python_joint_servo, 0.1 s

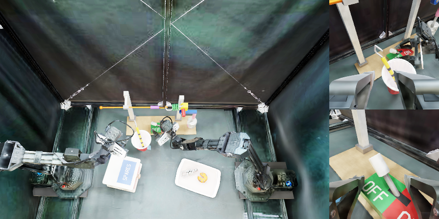R joints -23 33 20 -144 36 158, 285 44 44, 64 67 -37, 72 -69 0, 61. L joints 1 -29 46 59 53 -86, 153 189 224, 70 -44 -57, -53 -85 0, 29. Camera -210 14 1242, 45 -1 -89, 1 -100 2
right.servo_j([-0.400, 0.574, 0.345, -2.513, 0.624, 2.760])
right.gripper.move(0.061)
left.servo_j([0.016, -0.514, 0.810, 1.029, 0.929, -1.502])
left.gripper.move(0.029)

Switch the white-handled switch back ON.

right.servo_j([-0.401, 0.565, 0.344, -2.514, 0.625, 2.762])
right.gripper.move(0.060)
left.servo_j([0.014, -0.501, 0.806, 1.030, 0.925, -1.499])
left.gripper.move(0.030)
